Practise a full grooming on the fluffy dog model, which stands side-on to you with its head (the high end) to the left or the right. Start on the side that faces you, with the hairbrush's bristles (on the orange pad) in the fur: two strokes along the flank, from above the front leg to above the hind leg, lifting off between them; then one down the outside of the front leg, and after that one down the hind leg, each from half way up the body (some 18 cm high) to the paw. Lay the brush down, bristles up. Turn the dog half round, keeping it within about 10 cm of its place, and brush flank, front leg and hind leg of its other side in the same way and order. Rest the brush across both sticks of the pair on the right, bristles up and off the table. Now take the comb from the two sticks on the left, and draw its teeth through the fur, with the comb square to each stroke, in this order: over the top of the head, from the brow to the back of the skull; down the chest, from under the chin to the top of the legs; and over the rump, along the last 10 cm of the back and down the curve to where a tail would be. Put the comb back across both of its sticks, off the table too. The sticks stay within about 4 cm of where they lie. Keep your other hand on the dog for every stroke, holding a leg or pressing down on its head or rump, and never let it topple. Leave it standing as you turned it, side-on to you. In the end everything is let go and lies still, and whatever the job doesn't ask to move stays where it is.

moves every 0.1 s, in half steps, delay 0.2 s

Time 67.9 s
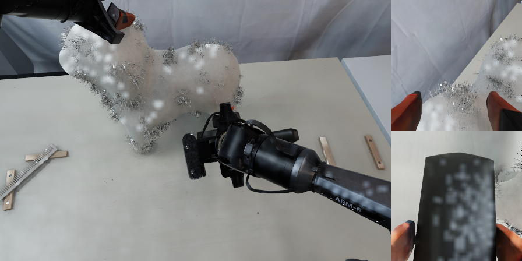C556 R523631333503585552489448585068 L470573368544555571569530434059

R480472473470564570490
R477470474468564570490
R475470476466564570490
R473470476464564569490
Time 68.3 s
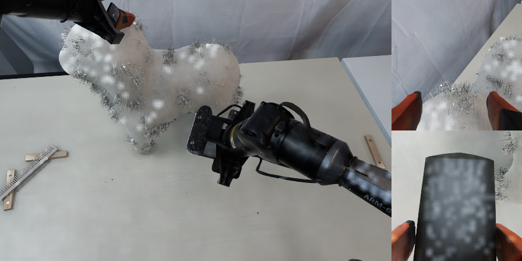C556 R522627328487591540537467587068 L470573368544555571569530434059

R473468478462564567490
R471468480460564567490
R473470480456562564490
R473472480454562564490
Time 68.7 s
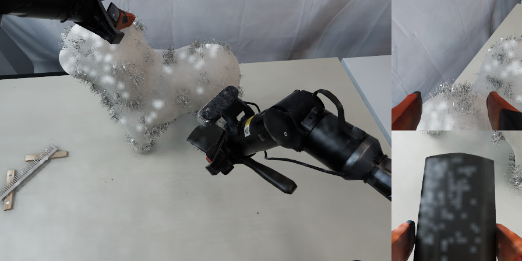C556 R519623325468590531572502569068 L470573368544555571569530434059

R472474482450562564490
R470474484448560563490
R470472485446558563490
R470470485446558563490
